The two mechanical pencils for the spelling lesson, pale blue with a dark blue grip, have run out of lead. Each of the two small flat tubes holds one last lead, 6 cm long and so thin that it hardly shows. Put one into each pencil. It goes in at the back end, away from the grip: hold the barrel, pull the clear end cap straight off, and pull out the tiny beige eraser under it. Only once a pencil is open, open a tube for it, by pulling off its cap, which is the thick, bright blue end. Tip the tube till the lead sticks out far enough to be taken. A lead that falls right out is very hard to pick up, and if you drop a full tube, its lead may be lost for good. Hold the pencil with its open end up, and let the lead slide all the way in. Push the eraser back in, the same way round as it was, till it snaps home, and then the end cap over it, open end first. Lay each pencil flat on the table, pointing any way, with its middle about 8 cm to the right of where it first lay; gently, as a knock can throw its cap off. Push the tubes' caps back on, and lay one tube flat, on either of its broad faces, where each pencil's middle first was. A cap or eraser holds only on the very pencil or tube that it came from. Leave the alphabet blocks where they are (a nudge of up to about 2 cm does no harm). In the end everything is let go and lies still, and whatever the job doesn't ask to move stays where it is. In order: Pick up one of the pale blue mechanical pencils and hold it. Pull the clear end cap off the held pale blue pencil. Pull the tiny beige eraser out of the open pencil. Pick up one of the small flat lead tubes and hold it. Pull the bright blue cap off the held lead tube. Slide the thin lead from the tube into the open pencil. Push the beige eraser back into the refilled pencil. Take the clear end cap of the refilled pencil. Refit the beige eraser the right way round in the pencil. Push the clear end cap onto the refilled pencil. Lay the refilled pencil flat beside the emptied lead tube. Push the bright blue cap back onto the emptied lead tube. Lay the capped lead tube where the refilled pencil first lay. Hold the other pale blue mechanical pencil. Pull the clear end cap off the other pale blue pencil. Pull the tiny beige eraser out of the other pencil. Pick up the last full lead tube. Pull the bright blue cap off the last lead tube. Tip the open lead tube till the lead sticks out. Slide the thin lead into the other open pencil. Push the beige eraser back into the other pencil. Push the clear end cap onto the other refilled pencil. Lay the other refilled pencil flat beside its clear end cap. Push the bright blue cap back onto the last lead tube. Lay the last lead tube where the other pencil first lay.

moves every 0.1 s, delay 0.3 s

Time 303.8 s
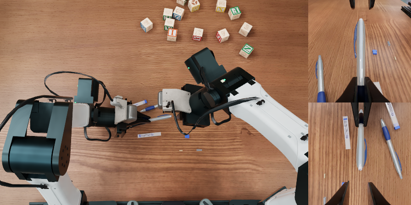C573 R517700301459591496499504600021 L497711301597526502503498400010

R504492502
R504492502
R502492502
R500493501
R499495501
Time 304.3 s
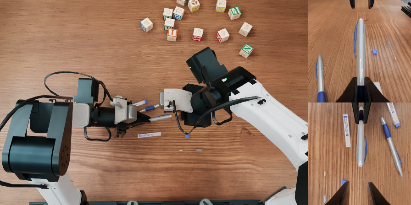C573 R517700301459591496499504600021 L497711301597526502503498400010

R499497501
R499498501
R499498500
R499498500
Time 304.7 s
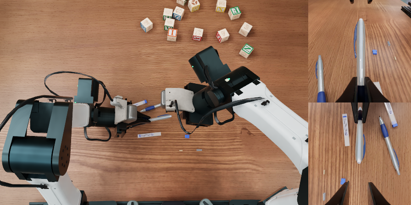C573 R518698301458591497498502600021 L497711301597526502503498400010

R499498501
hold
hold
hold
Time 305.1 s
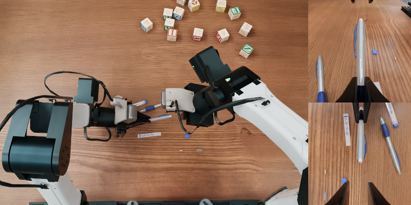C573 R518698301458591497498503600021 L497711301597526502503498400010

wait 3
R503499501501499501500 L499503495499499506500
R507499501501499502500 L497507490498499512500
R510505495502499509500 L495510480499499523500
R511513487502499516500 L493511471501500531500
R507530468500498526500 L494515465503500537500
R501542453498496534500 L493521463503500540500
R500551443494495533500 L494527467502499535500
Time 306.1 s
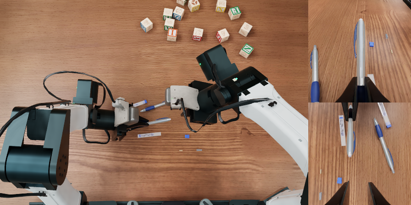C573 R520697303452588501499498600021 L496712297592538502505494400010

R500554439490495530500 L493530473501498530500
R501547449487496520500 L493528482500497520500
R504544455481498510500 L495523491501497512500
R504527469484499504500 L496516495501498507500
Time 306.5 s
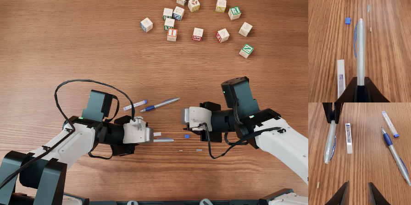C573 R521710295425566509500486599021 L496716285574567500501498400010

R504516478488500501500 L497513494499499504500
R503510484491501500500 L498510493499500503514
R503510485492501499500 L499508493499500502509
R504510486493501499500 L499505493
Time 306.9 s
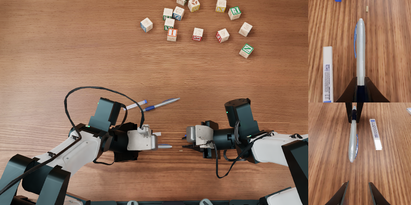C573 R521720286417556501498495600021 L495722283565576502504500400010

R504510486493501499500 L500505493
R504510486493501499500 L500504493500501498500
R503510487493501499500 L500504493500502496500
R502508490495500499500 L500502494500502491500
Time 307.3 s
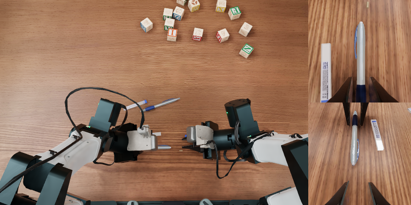C573 R521720285417556501498496600021 L495722283564576502504499400020

R501504494 L501500496501503487500
R500502497 L499499495500502485500
R500501498 L500498494500503484500
L500498494500503487500
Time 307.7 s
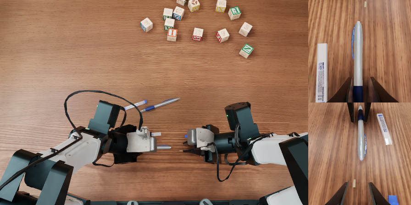C573 R522722283417556499499501600021 L495723282567575502504499400020

L500498494500502490500
L501498494500502494500
L501498495500502496500
L500499496501501497500
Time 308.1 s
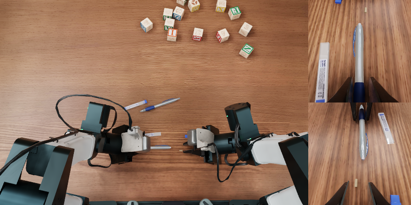C573 R522722282417556498499502600021 L494724282576564502504498400020

L500499497
L500500497
L500499498
hold
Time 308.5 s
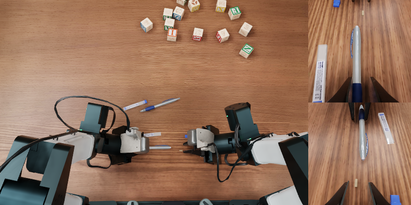C573 R522722282417556498499502600021 L494724282578562501503498400020

hold
hold
R498501501501503500500
R496502502501505501500
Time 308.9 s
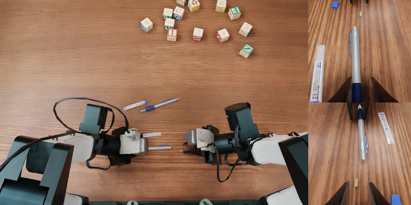C573 R522722282417556498499502600021 L494723281579561501503498400020

R495506501499505500500
R496510498497505498500
R498508499497504498500
R500506500498503497500
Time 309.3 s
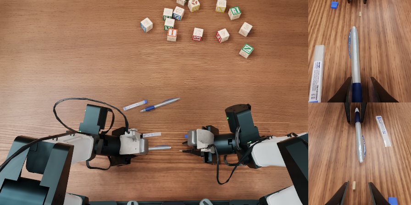C573 R521722283416554501500499600021 L494723281579561501503498400020

R501505501499502498500
R500504502
R500503502
R499501503
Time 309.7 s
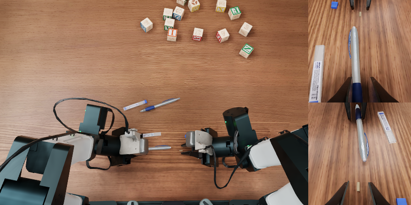C573 R521724282417555501503502600021 L494723281579561501503498400020

R499501503
R499501503
R499501502
hold
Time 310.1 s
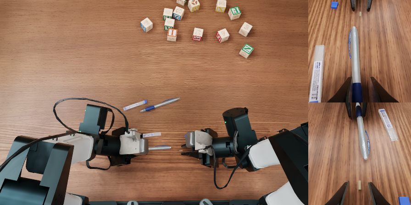C573 R521725281417555501503503600021 L494723281579561501503498400020

hold
R500499501
R500498501
R500498501
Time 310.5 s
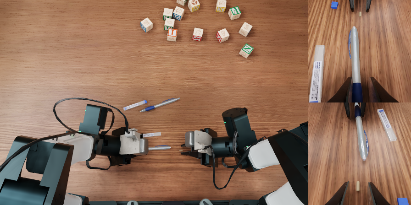C573 R521725282417556502504503600021 L494723281579561501503498400020

R499498501
R499499501
R499500501
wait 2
R500500501501501499495 L500500500500500500495
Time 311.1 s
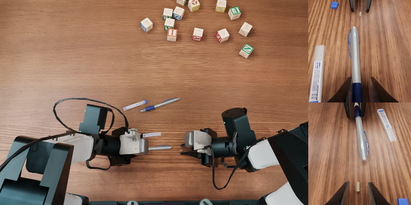C573 R520725282417556502504503600021 L494723281579561501503498400020

R500500501501501499495 L500501500500500500495
R500500501501500500494 L500501500500500500494
R501500500500500500494 L500501499499500500494
R501500500500500500494 L500501499499500500495
R500500499500500500495 L500501499499500500495
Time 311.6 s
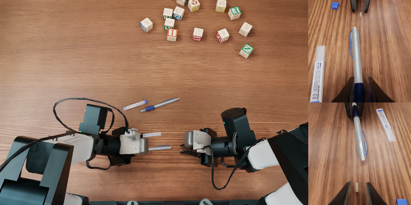C573 R520725282418557502504502600016 L494723281580561502503499400014

R500500499500500500495 L500501499499500500495
R500500500500500500495 L500501499499500500495
L500501499499500500507
hold
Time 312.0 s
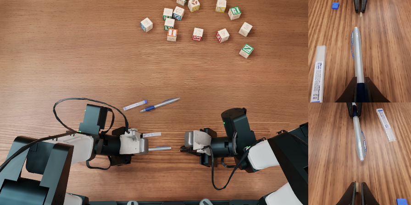C573 R520725282418557502504502600006 L494723281580561502503499400010

hold
hold
hold
hold
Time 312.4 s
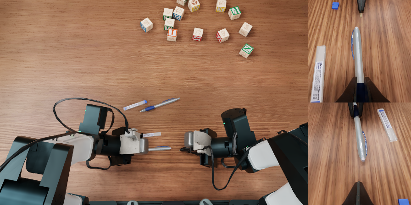C573 R520725282417556502504502600001 L494723281580560502503499400010

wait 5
R500498501
R499496500500499500500
R496495500500498500500
R492494501500496501500
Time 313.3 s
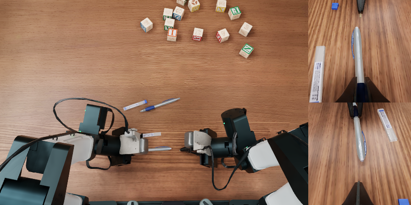C573 R520725282417556502504502600001 L494723281580560501503498400010

R489493502501495501500
R487493502502495502500
R487494502502495503500
R490495502502496503500
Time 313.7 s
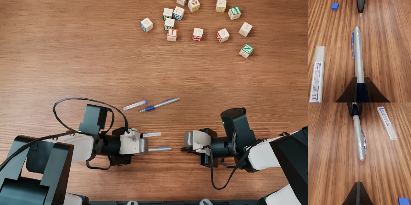C573 R520725282419558501504503600001 L494723281580560501503498400010

R491496502501497503500
R492498500500498502500
R493498500499498502500
R494498500498498502500
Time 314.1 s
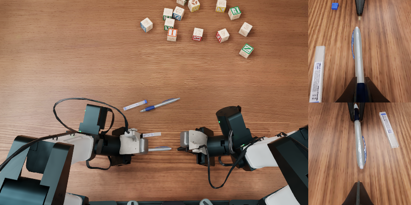C573 R518724282419558500501501600001 L494723281580560501503498400010

R495498500498498502500
R495498500498498502500
R495498499498498502500
R496498498498498502500
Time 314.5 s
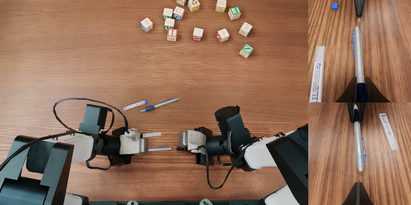C573 R517724282419559501501500600001 L494723281580560501503498400010

R497498497498498502500
R498498497
R499499498
hold
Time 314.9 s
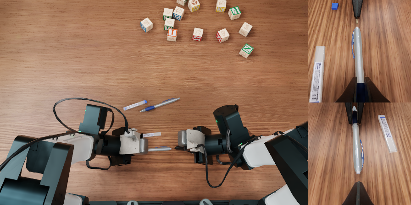C573 R517724283419558500500500600001 L494723281580560501503498400010

hold
hold
R499500501
R497500502
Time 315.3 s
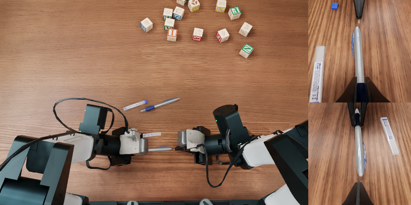C573 R516724282418557498499502600001 L494723281580560501503498400010

R496500502
R496500502
R497500503
R499500503
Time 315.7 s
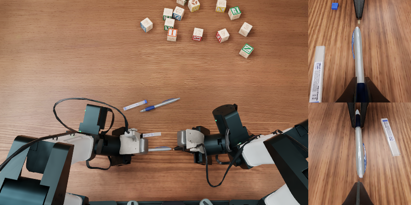C573 R516724282418557498498502600001 L494723281580560501503498400010

R499500503
R500500503
R500500503
R500501503
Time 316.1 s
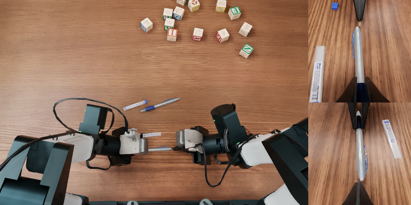C573 R515724282418557497498503600001 L494723281580560501503498400010

R500501502
hold
hold
R500501501
hold
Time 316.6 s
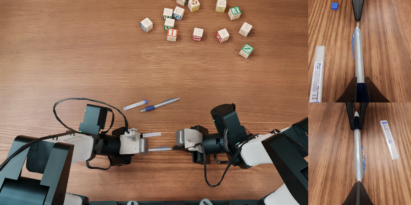C573 R515724282418557498499502600001 L494723281580560501503498400010

hold
hold
hold
R499500501
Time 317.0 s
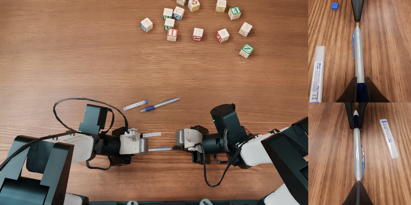C573 R515724283418557498499502600001 L494723281580560501503498400010

R498500501
R496500500
R495500500
R496500500
R497501500
hold
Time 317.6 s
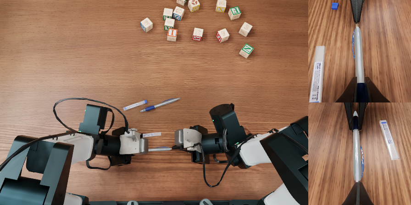C573 R514724283418557498499501600001 L494723281580560501503498400010

hold
hold
hold
R499500500501501500522
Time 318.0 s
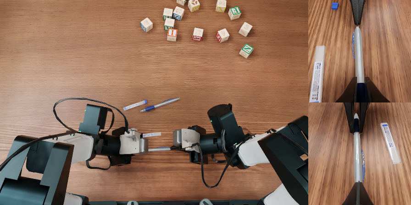C573 R513724283418557498499502600001 L494723281580560501503498400010

R500500500501501500522
R501501499499500499512
R502502497
R502501498
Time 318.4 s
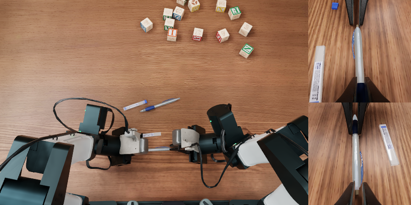C573 R512724283418557499499500600016 L494723281580560501503498400010

hold
hold
hold
R503497498
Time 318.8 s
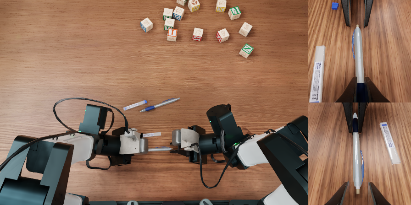C573 R513724283418557498499502600021 L494723281580560501503498400010

R505496497500499500500
R519492495501497501500
R532489496501497502500
R524489498504496503500
R520490499508495505500
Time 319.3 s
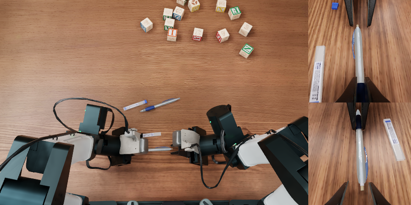C573 R513725282419559497499504600021 L494723281580560501503498400010

R522492498507495505500
R524493499506496505500
R519492502508496505500
R514491505510496505500
